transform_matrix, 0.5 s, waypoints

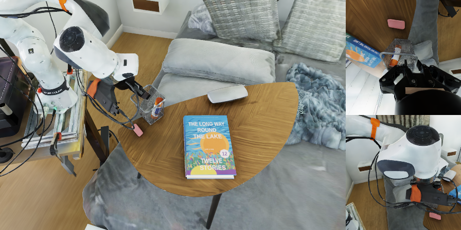R 436 -325 92, 44 18 -88, -53 84 -10, 34. Camera 446 -892 748, 10 57 -82, 99 -17 0
matrix: -0.722 -0.533 0.441 0.436 -0.511 0.841 0.179 -0.325 -0.466 -0.096 -0.880 0.092; gripper: 0.034

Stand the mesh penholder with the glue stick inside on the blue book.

matrix: -0.720 -0.531 0.448 0.437 -0.510 0.842 0.177 -0.324 -0.471 -0.101 -0.876 0.090
